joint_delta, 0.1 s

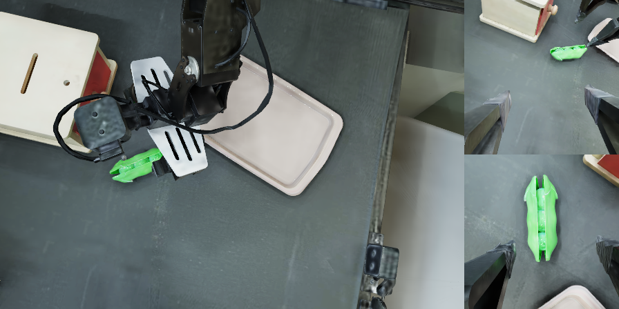R joints 8 4 32 -37 48 90, 34 -96 72, 42 25 -87, 55 -83 3, 61. L joints 14 -38 64 66 0 -80, 78 156 183, 21 -87 -45, -92 -33 21, 61. Camera -106 19 700, 4 -19 -98, -98 -19 0

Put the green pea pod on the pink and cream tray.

R495497491495501498500
